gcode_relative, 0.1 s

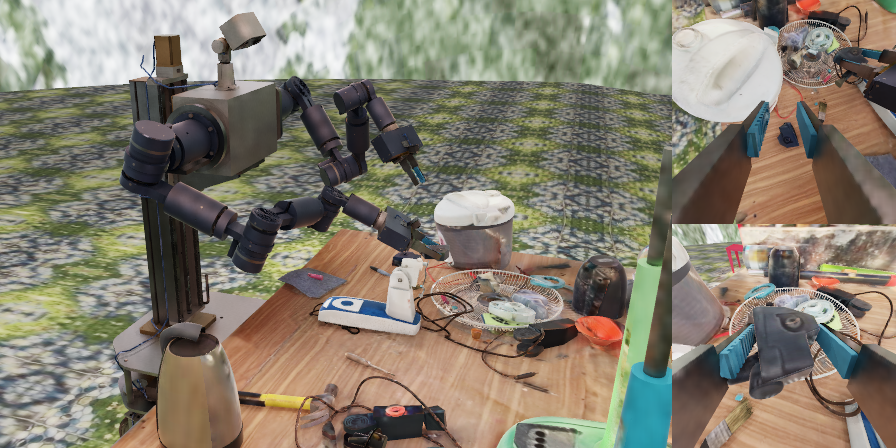R 611 -42 147, 86 21 -47, 24 -97 0, 57. L 506 185 266, 59 -20 -78, -33 -94 0, 26. Camera 950 -1740 846, -32 88 -34, 94 34 0

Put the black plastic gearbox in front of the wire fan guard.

T1 G91 G1 X-9.5 Y1.1 Z-11.1 A-0.6 B0.1 C-0.5 S38.0
T2 G91 G1 X0.0 Y0.0 Z0.0 A0.0 B0.0 C0.0 S24.3
